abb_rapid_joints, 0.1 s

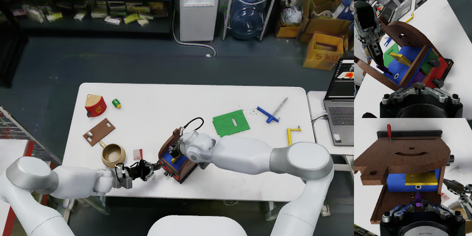R joints 33 64 -87 96 -73 30 -20, 524 49 140, 33 38 -87, -76 65 -1, 11. L joints 153 47 -59 -93 -27 -25 -23, 471 84 71, 42 -76 -49, -79 -3 -62, 0. Camera 48 -13 1338, 46 3 -89, 3 -100 -2
T_ROB_R: MoveAbsJ [32.8,63.8,-87.2,95.7,-72.8,29.8,-20.1], vmax, fine, tool0;
T_ROB_R: g_MoveTo 11.3;
T_ROB_L: MoveAbsJ [152.6,46.7,-58.6,-92.7,-27.3,-24.6,-23.3], vmax, fine, tool0;
T_ROB_L: g_MoveTo 0.0;

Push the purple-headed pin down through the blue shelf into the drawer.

T_ROB_R: MoveAbsJ [32.8,63.9,-87.5,95.7,-72.9,29.5,-20.0], vmax, fine, tool0;
T_ROB_R: g_MoveTo 0.0;
